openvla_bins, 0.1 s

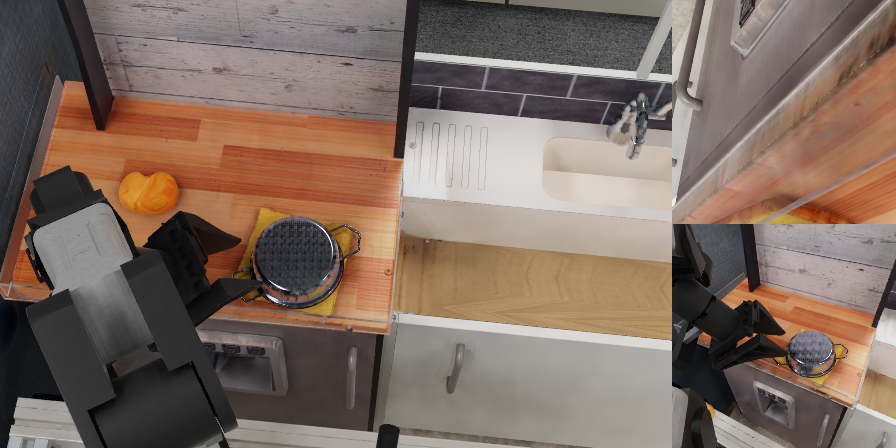R -96 40 1088, 51 13 85, -45 -80 39, 50. Camera 1128, 0 -44 -90

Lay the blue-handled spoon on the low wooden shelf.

128 128 126 128 128 129 174
